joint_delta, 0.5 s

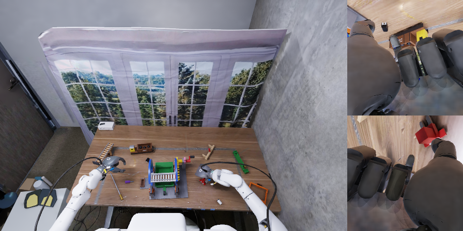R joints -57 -66 -10 -116 -59 36 24, 459 -246 85, 29 -35 -89, -76 -65 1, 40, tips -75 -137 228, -73 -186 229, -35 -148 128, -15 -150 123, 1 -156 117. L joints 80 63 -13 -113 14 -1 -19, 498 309 158, 7 -34 -94, 99 16 2, 33, tips -59 149 220, -58 192 221, -27 155 120, -5 155 118, 13 161 109. Camera -129 -55 1312, 70 1 -71, 1 -100 -1

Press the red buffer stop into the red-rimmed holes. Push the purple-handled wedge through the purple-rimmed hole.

R500500500500500500500502t500500500i500501500m500500500 L527474532549535453555501m500500500l500500500
